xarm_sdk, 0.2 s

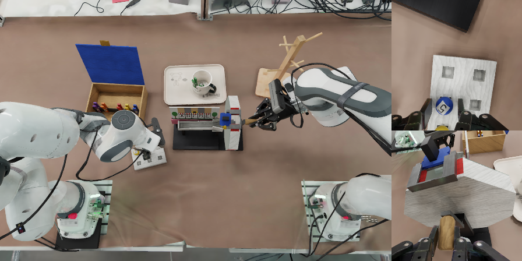R 281 -181 205, -12 67 -73, 98 -1 -18, 23. L 212 261 39, -1 0 -100, -93 -37 0, 37. Camera -43 27 1046, 32 1 -95, 0 -100 -1
right.set_servo_cartesian([280.7, -180.5, 204.5, -166.5, -41.4, 80.4])
right.set_gripper_position(232)
left.set_servo_cartesian([211.6, 261.2, 39.3, 179.8, 0.4, -68.3])
left.set_gripper_position(371)

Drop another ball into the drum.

right.set_servo_cartesian([279.0, -181.5, 207.7, -166.5, -41.2, 80.2])
right.set_gripper_position(3)
left.set_servo_cartesian([211.6, 261.1, 39.4, 179.8, 0.4, -68.3])
left.set_gripper_position(0)
